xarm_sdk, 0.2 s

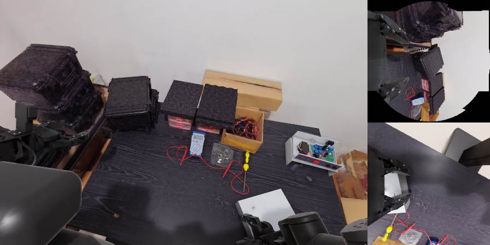R 206 -467 40, 19 24 -95, 88 38 27, 65. L 369 225 327, 81 -11 -58, -15 -99 -2, 108. Camera 89 -242 861, 58 13 -81, 21 -98 0
right.set_servo_cartesian([205.7, -466.8, 40.4, 164.1, -8.0, 115.4])
right.set_gripper_position(508)
left.set_servo_cartesian([369.0, 224.6, 327.4, -177.9, -54.5, -10.6])
left.set_gripper_position(850)

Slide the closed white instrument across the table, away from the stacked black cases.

right.set_servo_cartesian([205.6, -474.2, 39.3, 164.2, -7.8, 115.4])
right.set_gripper_position(502)
